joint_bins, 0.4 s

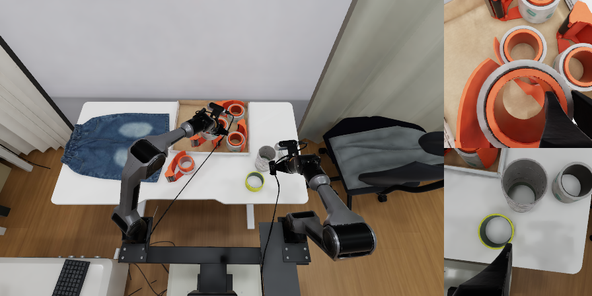R joints 6 61 -31 2 41 -3, 220 -280 203, 36 5 -93, 13 -99 0, 99. L joints -40 121 -93 14 38 -21, 424 -5 164, 42 -20 -89, -45 -89 -1, 19. Camera -163 -19 1061, 48 -1 -88, 0 -100 1

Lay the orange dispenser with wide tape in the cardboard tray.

128 128 128 128 128 128 255 168 171 67 99 145 178 0
